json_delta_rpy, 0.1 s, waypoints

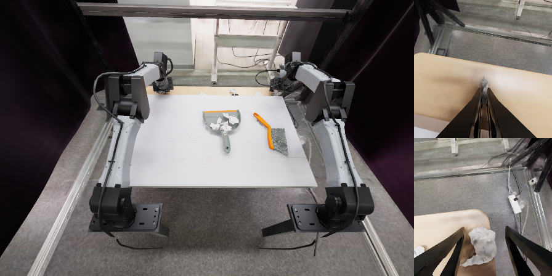R 659 -339 -7, 54 -6 -84, -10 -100 1, 68. L 651 297 -8, 55 12 -83, 19 -98 -1, 12. Camera -83 65 553, 58 -1 -81, 0 -100 1

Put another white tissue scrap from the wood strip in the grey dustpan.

{"right": {"position": {"x": -13.1, "y": 2.4, "z": -26.8}, "rotation": {"roll": 0.2, "pitch": 4.0, "yaw": 1.3}}, "left": {"position": {"x": -13.6, "y": 1.2, "z": -28.4}, "rotation": {"roll": -0.6, "pitch": 4.1, "yaw": 0.2}, "grip": 0.09}}
